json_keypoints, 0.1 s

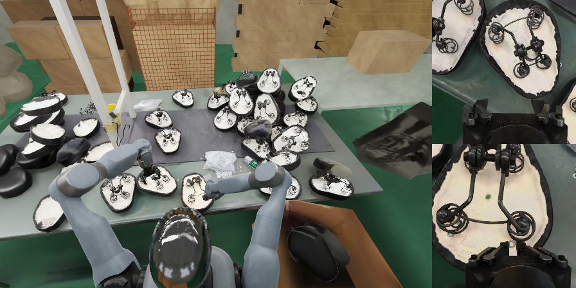R 516 -52 65, 28 13 -95, 42 -91 0, 12. L 554 273 223, 4 3 -100, 57 -82 0, 75. Camera -128 -61 1224, 70 -4 -71, -3 -100 2
{"right": {"points": [482.8, -67.7, 179.5, 509.5, -37.0, 65.4, 523.0, -66.5, 65.3]}, "left": {"points": [548.6, 270.0, 343.0, 581.0, 234.4, 223.4, 526.8, 311.9, 223.0]}}

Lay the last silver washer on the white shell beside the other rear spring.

{"right": {"points": [482.7, -67.5, 179.6, 506.9, -31.2, 65.6, 525.7, -72.0, 65.4]}, "left": {"points": [548.5, 269.7, 342.9, 581.3, 234.0, 223.3, 526.7, 312.0, 222.9]}}
